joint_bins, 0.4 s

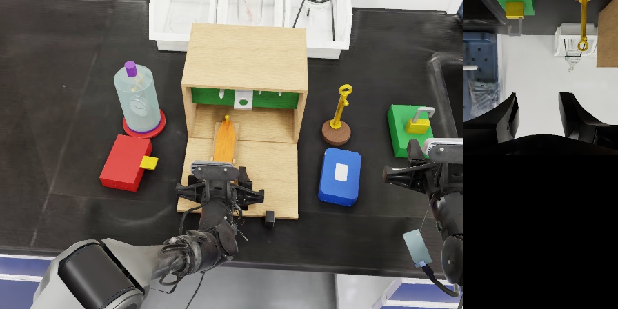R joints 0 90 -46 1 -21 -1, 460 -306 220, 96 -2 -27, 1 100 -1, 40. L joints -42 137 -80 -65 -42 38, 509 38 33, 92 0 -40, 0 100 1, 68. Camera 17 -17 816, 56 4 -82, 7 -100 0

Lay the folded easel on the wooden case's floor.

128 128 128 128 128 128 116 122 117 144 124 124 126 197
